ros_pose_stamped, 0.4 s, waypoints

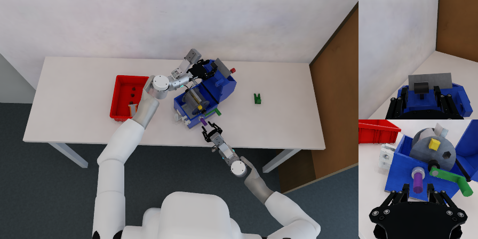R 518 -77 86, 83 52 -20, 56 -74 37, 29. L 701 -69 310, 58 -77 -25, -80 -60 0, 46. Camera 30 42 1267, 40 1 -92, 5 -100 1
right_pose: {position: {x: 0.5182, y: -0.0768, z: 0.0857}, orientation: {x: -0.688, y: -0.354, z: -0.631, w: 0.056}}
right_gripper: {position: 0.0295}
left_pose: {position: {x: 0.7008, y: -0.0692, z: 0.3098}, orientation: {x: 0.707, y: -0.353, z: 0.549, w: 0.272}}
left_gripper: {position: 0.0464}

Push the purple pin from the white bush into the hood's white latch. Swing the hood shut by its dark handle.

right_pose: {position: {x: 0.5317, y: -0.0674, z: 0.0843}, orientation: {x: -0.687, y: -0.354, z: -0.632, w: 0.056}}
right_gripper: {position: 0.0264}
left_pose: {position: {x: 0.7099, y: -0.0832, z: 0.3052}, orientation: {x: 0.708, y: -0.353, z: 0.547, w: 0.272}}
left_gripper: {position: 0.0421}
